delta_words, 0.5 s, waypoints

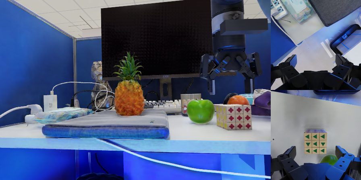R 245 -1 443, 0 100 0, -100 0 2, 85. L -315 -245 378, 1 100 0, 73 -1 -68, 85. Camera 91, 0 -3 100, 100 3 0

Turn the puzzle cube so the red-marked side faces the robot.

R up 4 away 1 tipaway 0 open 1 L right 0
